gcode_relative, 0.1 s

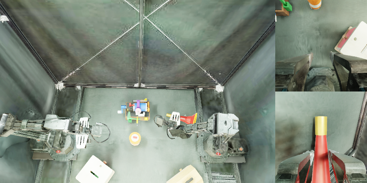R 190 -252 31, 64 -25 -72, 73 -7 68, 28. L 1 254 237, 0 -30 -95, -100 -1 0, 32. Camera -229 12 1245, 45 0 -89, 2 -100 1

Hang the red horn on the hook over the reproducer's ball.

T1 G91 G1 X-0.1 Y-0.1 Z3.6 A1.0 B3.1 C-1.0 S0.0
T2 G91 G1 X0.0 Y0.0 Z0.0 A0.0 B0.0 C0.0 S31.7
